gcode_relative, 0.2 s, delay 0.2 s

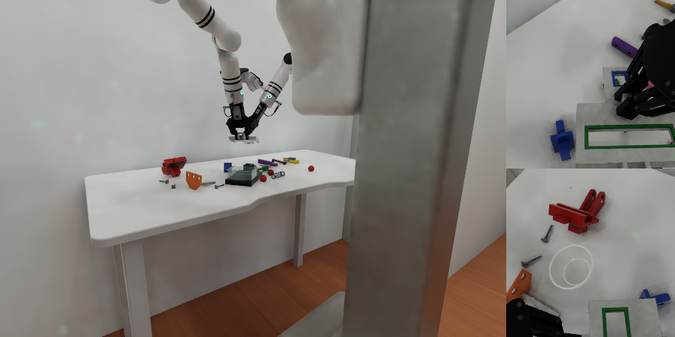R 412 -12 155, 17 52 -84, 63 -71 -32, 12. L 356 44 160, 27 -36 -89, -74 -67 4, 32. Camera -428 576 273, 78 -58 -24, -60 -80 0

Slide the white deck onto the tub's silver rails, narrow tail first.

T1 G91 G1 X-0.8 Y-0.2 Z-0.4 A-0.1 B0.1 C0.1 S0.0
T2 G91 G1 X0.9 Y1.1 Z-0.8 A0.3 B-0.1 C0.1 S10.8
